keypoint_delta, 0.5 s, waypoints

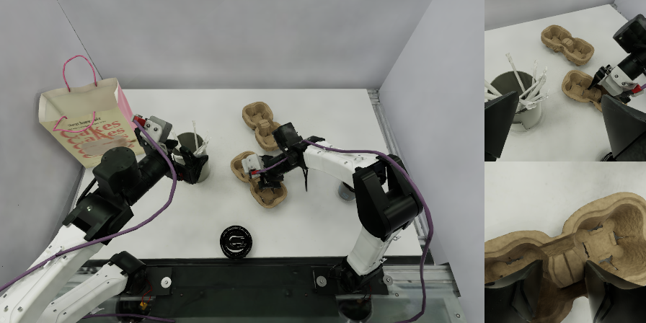R 60 802 417, -69 72 -4, -27 -21 94, 48. L -130 564 374, 53 16 83, 85 -15 -51, 95. Camera 854, 1 86 52, 100 -1 0

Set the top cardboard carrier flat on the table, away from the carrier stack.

R498510497503499500503503491
